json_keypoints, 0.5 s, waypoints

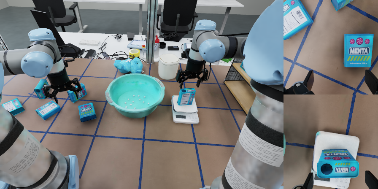R 545 -223 151, 0 0 -100, 18 -98 0, 88. L 407 368 142, 0 0 -100, 45 -89 0, 87. Camera -111 -18 674, 74 5 -67, 7 -100 1
{"right": {"points": [545.4, -222.6, 271.0, 535.8, -169.7, 150.8, 555.2, -276.0, 151.1]}, "left": {"points": [407.6, 367.6, 261.8, 431.5, 319.7, 141.8, 383.2, 415.7, 141.9]}}

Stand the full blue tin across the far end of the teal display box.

{"right": {"points": [545.5, -222.4, 226.0, 535.7, -169.6, 105.9, 555.2, -275.8, 106.1]}, "left": {"points": [407.5, 367.7, 261.6, 431.5, 319.8, 141.6, 383.2, 415.8, 141.7]}}
